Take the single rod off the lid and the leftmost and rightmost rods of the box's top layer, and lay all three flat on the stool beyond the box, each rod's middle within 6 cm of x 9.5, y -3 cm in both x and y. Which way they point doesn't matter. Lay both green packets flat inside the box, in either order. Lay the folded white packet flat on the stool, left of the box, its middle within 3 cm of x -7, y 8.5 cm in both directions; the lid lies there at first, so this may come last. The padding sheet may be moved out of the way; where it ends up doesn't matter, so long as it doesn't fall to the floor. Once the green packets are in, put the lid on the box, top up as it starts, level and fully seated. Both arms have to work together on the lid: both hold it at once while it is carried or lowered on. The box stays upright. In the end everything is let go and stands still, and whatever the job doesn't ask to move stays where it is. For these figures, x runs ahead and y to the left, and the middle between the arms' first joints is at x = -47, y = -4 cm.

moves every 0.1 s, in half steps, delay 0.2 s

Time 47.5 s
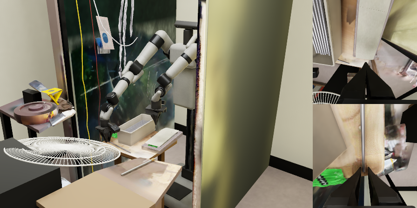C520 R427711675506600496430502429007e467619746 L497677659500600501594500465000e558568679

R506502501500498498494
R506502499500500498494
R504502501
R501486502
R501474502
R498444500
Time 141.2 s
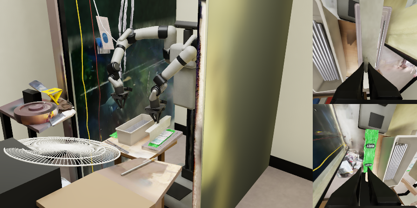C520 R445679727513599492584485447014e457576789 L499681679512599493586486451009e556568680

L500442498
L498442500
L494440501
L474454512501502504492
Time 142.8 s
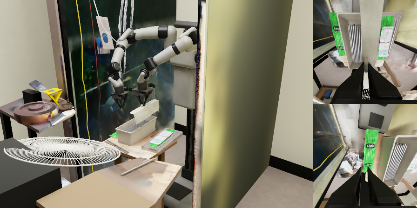C520 R445679727513599492584485447014e457576789 L478661689502600498585497447009e551562685

L486506509
L484506506501500502492
L484506508
L486506509501500502492
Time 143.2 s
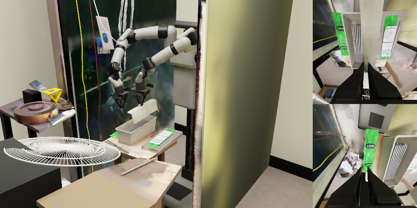C520 R445679727513599492584485447014e457576789 L475661691501600499585498447009e549563685

L491506504
L496504501
L498506500
L498506500
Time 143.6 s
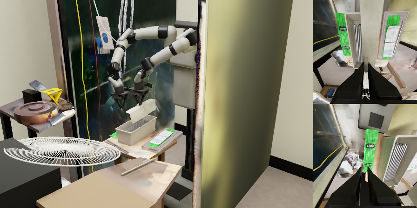C520 R445679727513599492584485447014e457576789 L474661692501600499584499446009e548564685

L498504500
L498504500
L498504500
hold
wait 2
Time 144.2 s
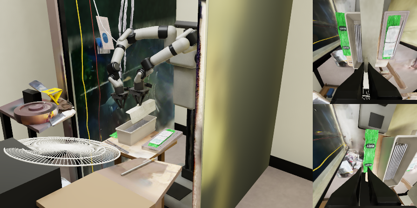C520 R445679727513599492584485447014e457576789 L473662692501600499585499447009e548564685

hold
L495524503
L493546504
L496556507
L499554506
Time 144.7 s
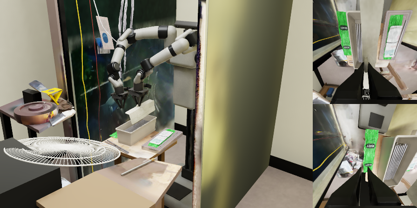C520 R445679727513599492584485447014e457576789 L472665693499600500585500448009e547566685

L498546501
L501544502
L504544501
L502544500
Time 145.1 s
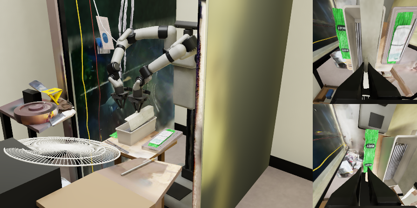C520 R445679727513599492584485447014e457576789 L471675693500600500585500448009e543572684

L488538507
L475534517
L465528527
L464522528
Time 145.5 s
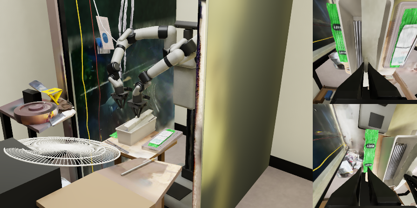C520 R445679727513599492584485447014e457576789 L469682694500600500585500448009e539578684

L477512519
L485516511
L486518507
L486518509
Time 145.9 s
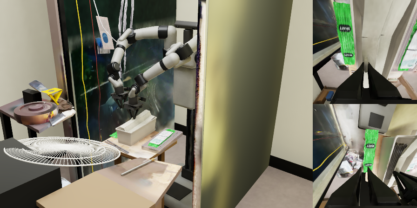C520 R445679727513599492584485447014e457576789 L463686698500600501585501447009e534583686

L489514510
L495512505
L498514501
L498514500
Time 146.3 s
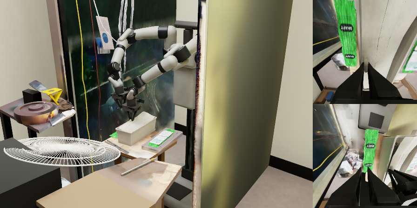C520 R445679727513599492584485447014e457576789 L461689700500600501585501447009e532586687

L498516500
L500512502
L499508504
L499504504
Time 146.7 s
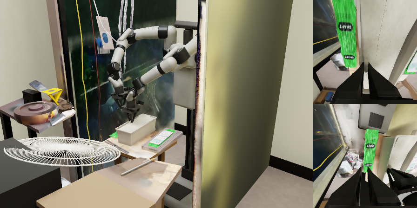C520 R445679727513599492584485447014e457576789 L461692699500600500585500448009e531588687

L499504504
L499502506
L499502506
L501502506
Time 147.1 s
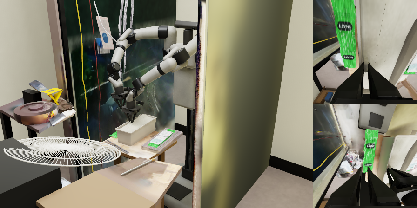C520 R445679727513599492584485447014e457576789 L461692699500600499585499448009e531588687

L501502504
L499500504
L499500504
L499500504
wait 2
L501502504
R500500500500500500540 L501502504502502500514
R500500500500500500540 L499500504502502500508
R500502500500500500540 L499500504502500500507
R500500500500500500531 L496500507
R500500498500500500519 L496500507
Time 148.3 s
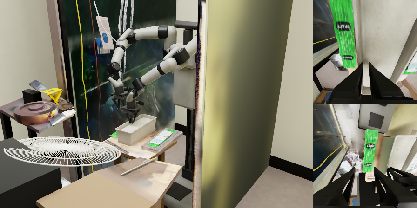C520 R445679727513599492584485447059e457576789 L461692699501600499585499447014e531588687

R500500498500500500507 L496500507
L496500507
L496500507
L496500507
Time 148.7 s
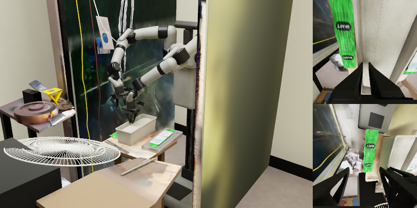C520 R445679727513599492584485447077e457576789 L461692699501600499585499447014e532587687

L496500507
L496500507
L496474507
L496448507
L503430486500494500500
L507424463500490502500
L514446460498490500500
L522460442497484497500
L525462438499480498500
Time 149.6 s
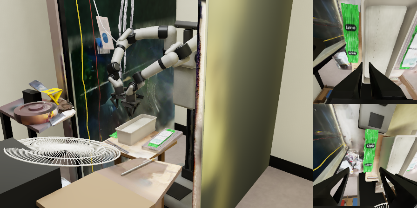C520 R445679727513599492584485447077e457576789 L461680697499600500587501450015e535580686

L529458431500478500500
L519468447498484500500
R503514486500502498500 L518468449498484500500
R507528473499506498500 L521464445500480500500
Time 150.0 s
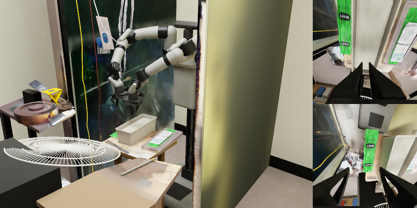C520 R445679727513599492584485447077e457577788 L466674685500600500592500461015e541576683

R510536465499508496500 L524456436500478500500
R511528478 L521468445498484500500
R507534479500504500500 L520468451500484500500
R506546477498506500500 L522462444500480498500
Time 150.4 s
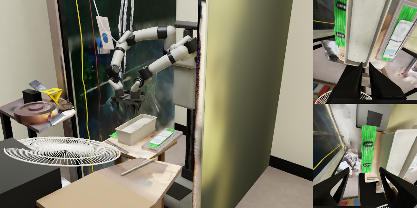C520 R447684723515598491581483445077e456580785 L470669677500600500596500471015e546572681

R512558474 L524454434500478500500
R512544486 L519464445498484500500
R508536492 L521468447498484500500
R501536494 L524464444500480500500
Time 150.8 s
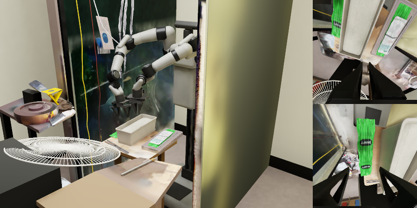C520 R449692719516598490579481442077e455586781 L473664667500600500599500483015e550570680

R502542492 L524454436500478500500
R509534498 L521464445500484500500
R505516497 L520466449500484500500
R499504498 L525464448502482500500
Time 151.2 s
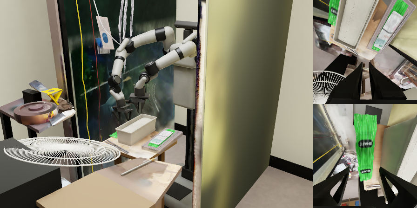C520 R450699718515598490580482442077e454590779 L477658656500600499600500495015e554568680

R495500497 L526456436500478500500
R495500497 L522464452500484500500
R495500497 L522466452500484500500
L522464452502484500500
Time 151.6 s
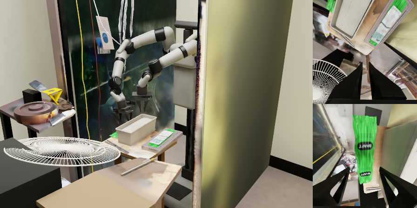C520 R450699718515598490580482442077e454591778 L481653647500600499600500506015e557567679

L521462447500482500500
L521468456500486500500
L514480475502492500500
L509480480502492500500
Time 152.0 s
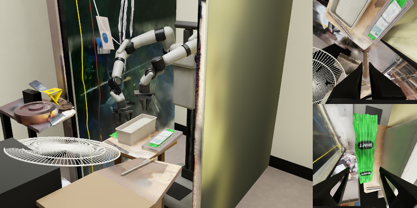C520 R449699718515598490580482442077e454591778 L484648638501600499599499516015e558567679

L511482482502492500500
L511480480502492500500
L511482482502494500500
L511484482500494500500
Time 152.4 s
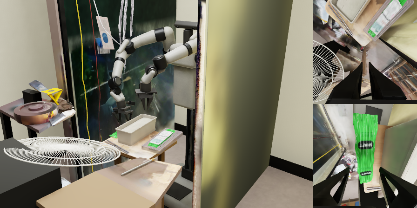C520 R449699718515598490580482442077e454591778 L485645635501600499598500520015e559566678

L511488488502496500500
L509488488502494500500
L510486484502494500500
L509488488
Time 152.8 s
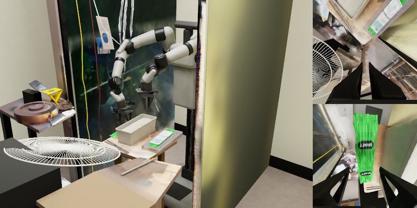C520 R449699718515598490580482442077e454591778 L486644632500600499597500523015e559566678

L507492496
L506494499
L504496501
L504496499
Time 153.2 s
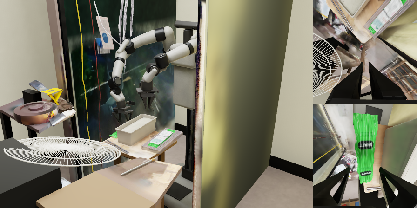C520 R449699718515598490580482442077e454591778 L486643630500600498597500525015e559566678

L504496501
L504496499
L502496499
hold
hold
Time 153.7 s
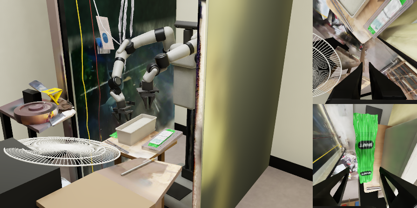C520 R449699718515598490580482442077e454591778 L487643630500600499597500525015e559566678

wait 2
R503522497
R507540496
R513540499502498500500
R518536504
R510532502
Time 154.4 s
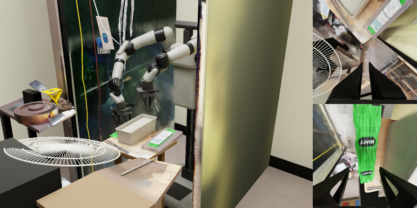C520 R449704716513599490580483442077e454594776 L487642630500600499597500525015e559566678

R505528503
R509526504
R508518502
R508514502
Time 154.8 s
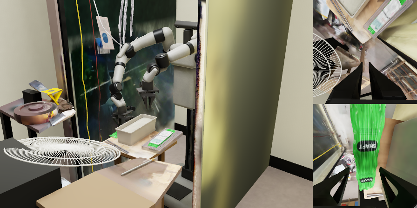C520 R449709716512599491581484443077e454597775 L487642630500600499597500525015e559566678

R506516499
R506518499
R508516500
R508508502
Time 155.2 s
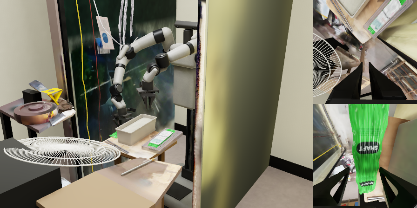C520 R449711716512599491581485443077e454599774 L487642630500600499597500525015e559566678

R506504501
R503500503503500503500
R503500503507500506500
R503500503505498505500
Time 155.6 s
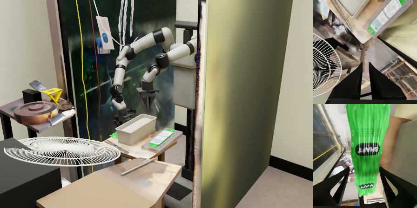C520 R450712716512599491581485443077e454600773 L487642630500600499597500525015e559566678

R508500500
R507502504
R507502504
R507502504
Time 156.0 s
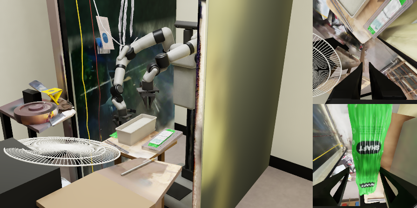C520 R449712716509599493581488443077e455599773 L487642630500600499597500525015e559566678

R507502504
R503502503
hold
hold
hold
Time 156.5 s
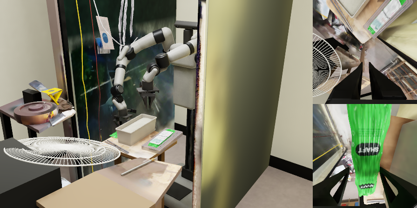C520 R450712716510599493581488443077e455599773 L487642630500600499597500525015e559566678

R500500500500502500460
R500500500500502500460
R498500501500500500460
R496500501500500500460
R500500500500500500460
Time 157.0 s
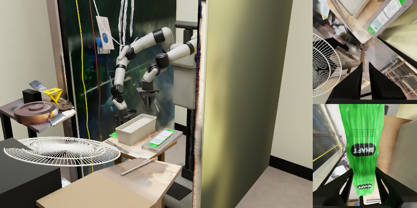C520 R450712716510599493581488443054e455599773 L487642630500600499597500525015e559566678

R502500500500500500460
R500500500
hold
R498480501
R498458501
R497420497500500502490
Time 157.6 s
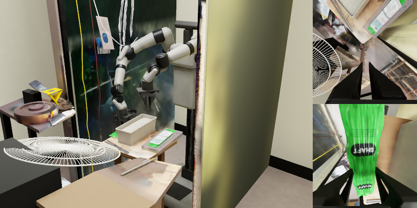C520 R450712716510599493581488443054e454597774 L487642630500600499597500525015e559566678

R487394495501502506490
R483378492502502509490
R487376493502500509490
R515418473501498506490
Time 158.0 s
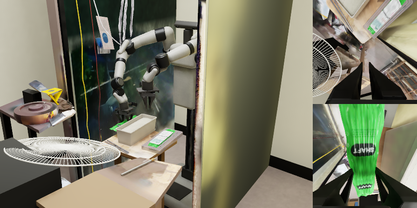C520 R451695717508600496581491443054e455588776 L487642630500600499597500525015e559566678

R533460450
R538486454500498502490e498508481
R552492445499494498490e498516473
R551494442
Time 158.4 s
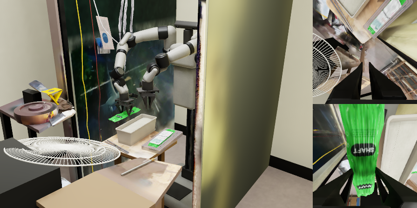C520 R454685712504600498582495443054e456581776 L487642630500600499597500525015e559566678

R545498449498496500490
R545496443498494500490
R538494443
R540494446
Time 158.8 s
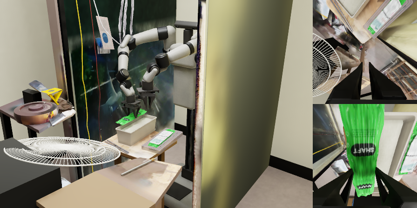C520 R464685703505600498584495446054e457584770 L487642630500600499597500525015e559566678

R529496464
R511510478
R502518482
R504520484498500500490
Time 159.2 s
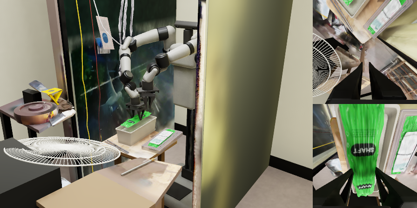C520 R470686697506600498584494447054e458586765 L487642630500600499597500525015e559566678

R508514483
R506508485
R501506486
R499506487
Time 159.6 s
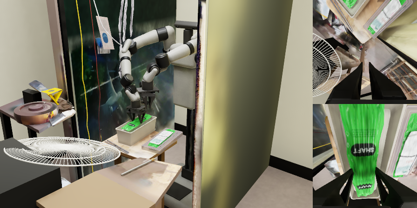C520 R470691696506600499584495447054e458589763 L487642630500600499597500525016e559566678

R501508488
R501508488
R501504488
R501498488
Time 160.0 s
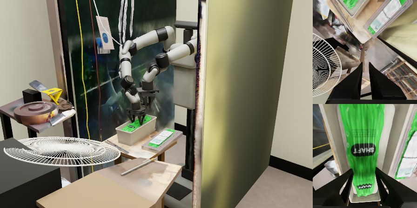C520 R470693696505600499584495447054e458591763 L487642630500600499597500525016e559566678

R502496490
R500496490
R502496490
R502496492
R501498494
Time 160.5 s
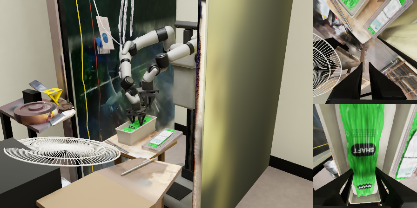C520 R470693695506600498584494446054e458591762 L487642630500600499597500525016e559566678

R501498496
hold
hold
hold
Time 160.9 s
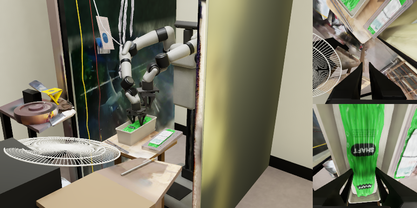C520 R471693695506600498584494446054e458592762 L487642630500600499597500525016e559566678

R498498500500500502514
R498498500500500500511
R498498501500500500510
R501502504
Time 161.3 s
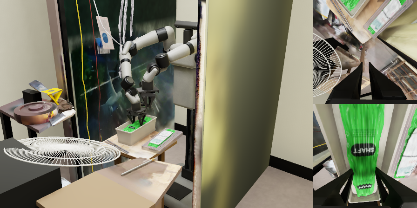C520 R470693694505600497584494446062e458591762 L487642630500600499597500525016e559566678

R501504504
R501504504
R501502504
R501502502
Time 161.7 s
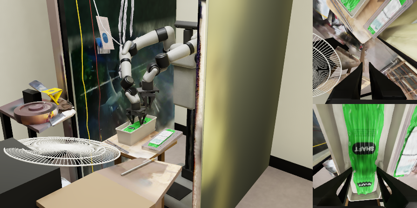C520 R470693694506600497584494446062e458591762 L487642630500600499597500525016e559566678

R500476502
R501450502
R529446501
R548460505501500504500
R548480507
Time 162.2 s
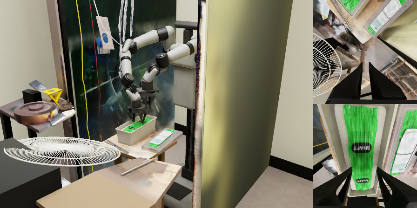C520 R472686693506600496584493447063e458588763 L487642630500600499597500525016e559566678

R553494511503498503500
R555500509503500505500
R576500510
R577500506501498502500
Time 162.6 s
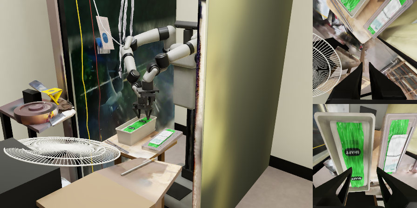C520 R483683695504600497584495446063e459584763 L487642630500600499597500525016e559566678

R574500508503498505500
R576500510e504514484
R574500508e504518484
R570504509504500501500
